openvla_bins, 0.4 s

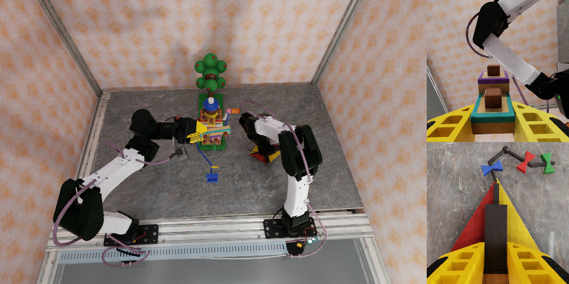R 258 31 1058, 54 34 77, 18 84 -51, 20. L -30 -33 735, 99 3 -11, 10 33 94, 31. Camera 956, 0 -52 -85

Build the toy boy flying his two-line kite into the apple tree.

134 122 97 136 127 128 0 125 154 160 106 123 140 0
